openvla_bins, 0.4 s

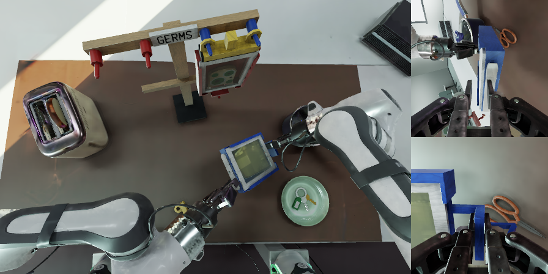R 249 33 662, -51 34 79, 75 -26 60, 12. L 79 138 509, 66 -48 58, -47 35 81, 24. Camera 763, 2 -15 -99

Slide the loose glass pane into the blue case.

128 128 128 128 128 129 0 118 136 119 128 128 128 69
